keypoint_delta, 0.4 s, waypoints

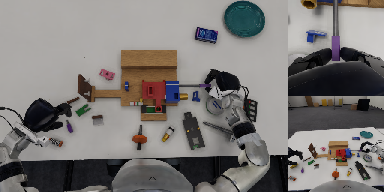R 251 793 220, -50 86 8, 0 -9 100, 13, tips -19 70 118, -18 99 118, -53 46 56. L -268 704 79, 31 95 1, 68 -22 70, 28, tips 8 65 124, 13 109 122, 51 52 62. Camera 832, 0 98 22, 100 0 0

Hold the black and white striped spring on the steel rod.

R500500500500499513500501486t500500500i500500500 L433589439477512492504490456t500500500i500499500
